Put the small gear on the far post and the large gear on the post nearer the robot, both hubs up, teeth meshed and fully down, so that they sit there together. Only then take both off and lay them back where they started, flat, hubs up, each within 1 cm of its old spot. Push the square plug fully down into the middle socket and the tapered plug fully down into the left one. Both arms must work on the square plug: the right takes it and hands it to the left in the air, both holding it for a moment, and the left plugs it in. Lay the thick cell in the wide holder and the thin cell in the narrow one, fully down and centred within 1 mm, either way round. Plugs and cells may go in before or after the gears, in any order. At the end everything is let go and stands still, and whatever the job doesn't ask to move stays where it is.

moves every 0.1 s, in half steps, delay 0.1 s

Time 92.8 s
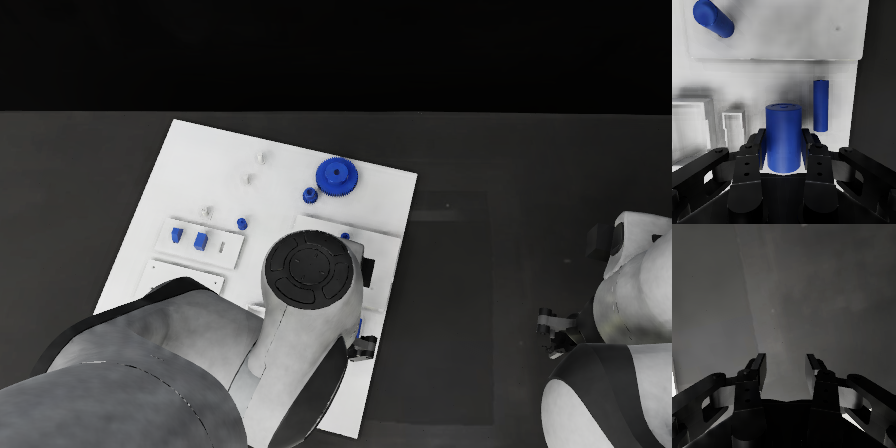C568 R567670281501600500597499477036e570541184 L496698288501600501597499478030e460549220

L378428523
L377460515
L387490505
L426510492498506504490
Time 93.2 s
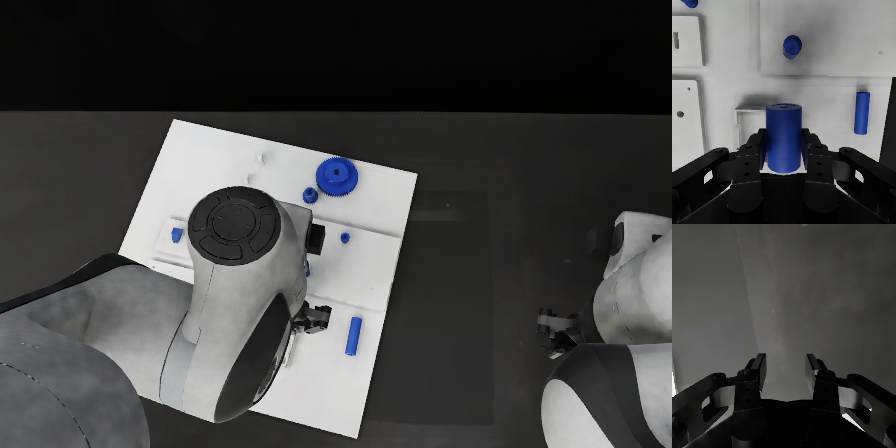C568 R567670281501600500597499477036e570541184 L480692294501600501598499478030e454547218

L463520486498506504490
L487514487
L497510490
L498506492
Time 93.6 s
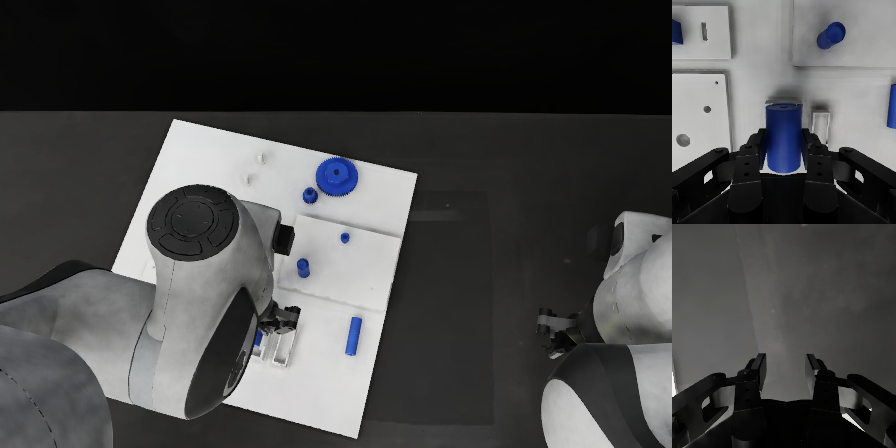C568 R567670281501600500597499477036e570541184 L475694293500600500597500477030e453547218

L498502492
L498502492
L498502492
L498500494
L498498496
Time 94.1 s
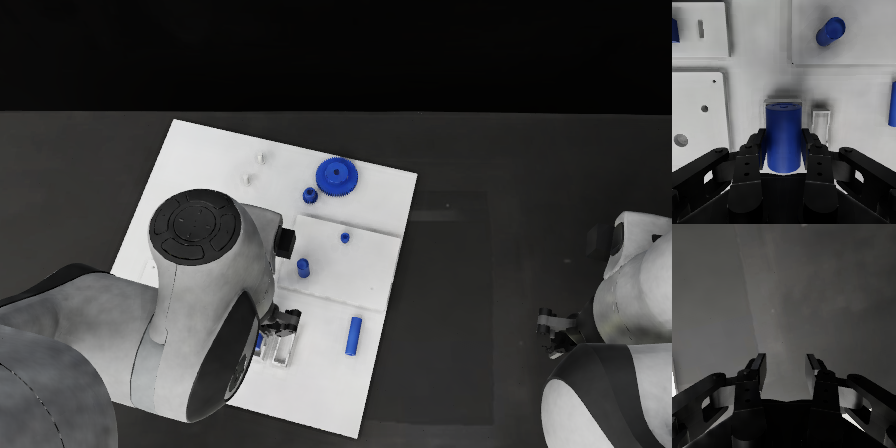C568 R567670281501600500597499477036e570541184 L476694293500600500597500476030e453547218

L496498498
L496496500
L496496500
L498496500
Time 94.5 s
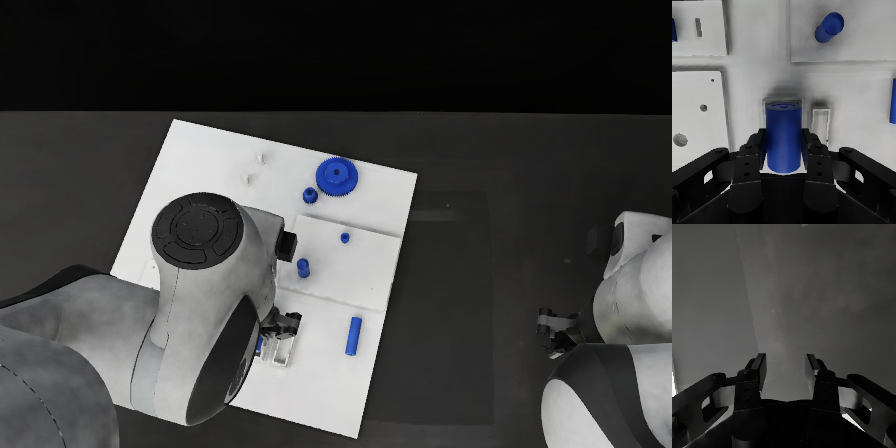C568 R567670281501600500597499477036e570541184 L475694292500600500597501475030e453547218

hold
hold
L502496498
hold
